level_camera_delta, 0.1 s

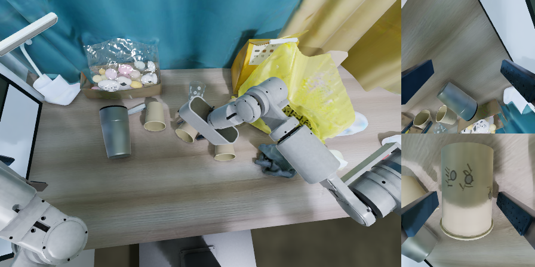R 27 665 236, -33 93 18, 78 37 -51, 81. L -362 526 64, -1 100 2, -83 -2 56, 94. Camera 704, 9 94 32, 100 -10 0

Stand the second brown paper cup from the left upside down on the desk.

R500502501500500500498 L501498501
